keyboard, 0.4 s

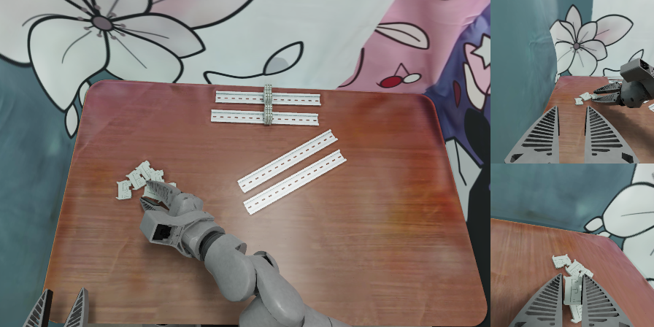R -187 678 155, -65 56 52, 34 -40 85, 34. L -280 568 -58, -3 35 93, 100 0 4, 50. Camera 724, 5 95 32, 100 -5 0

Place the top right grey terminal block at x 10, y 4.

R> d1 r2 s1 x3
